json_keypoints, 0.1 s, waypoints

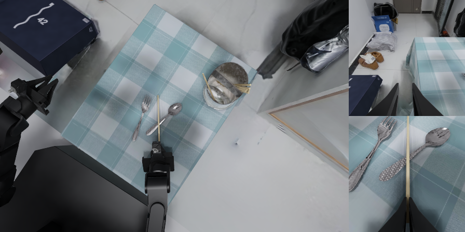R 439 -148 16, 59 39 -70, 55 -83 1, 3. L 443 220 174, 93 -2 -37, -3 -100 0, 19. Camera 486 -180 936, 8 5 -100, 53 -85 0
{"right": {"points": [367.5, -194.7, 101.0, 432.4, -138.5, 16.4, 445.2, -157.8, 16.5]}, "left": {"points": [330.9, 223.4, 218.1, 442.0, 200.9, 174.3, 443.1, 240.0, 174.3]}}

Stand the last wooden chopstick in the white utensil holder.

{"right": {"points": [371.7, -190.5, 199.6, 437.7, -141.5, 111.6, 450.4, -156.5, 115.0]}, "left": {"points": [331.0, 222.7, 218.8, 442.0, 200.0, 174.5, 442.9, 240.2, 174.3]}}
